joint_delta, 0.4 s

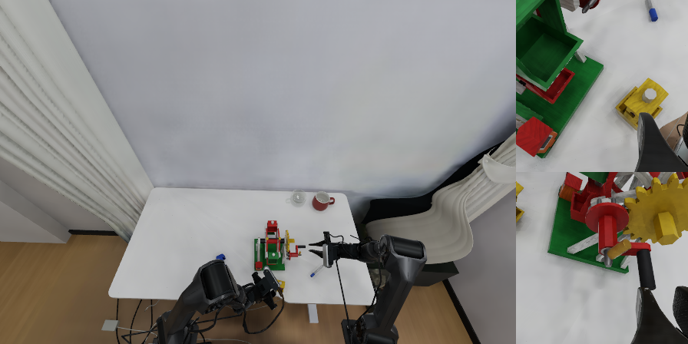R joints -14 120 -40 -90 -56 -21, 321 -195 157, 31 77 -56, 86 3 51, 19. L joints -63 121 -30 -10 -41 3, 176 -23 113, 38 -60 -71, -84 -54 1, 24. Camera -63 62 1103, 66 -1 -75, 1 -100 2

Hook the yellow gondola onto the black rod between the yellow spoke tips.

R526524492537503488511 L505536465508501501501
